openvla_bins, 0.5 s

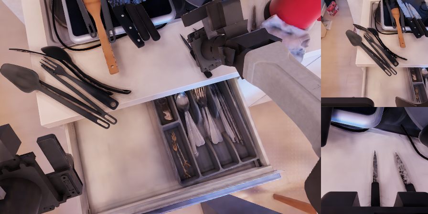R 114 -123 657, -28 -23 93, 87 -48 14, 14. L -185 100 384, -21 -48 85, 96 -28 8, 74. Camera 792, 0 -25 -97

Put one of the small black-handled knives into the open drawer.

115 173 114 128 128 128 0 128 128 128 128 128 128 255
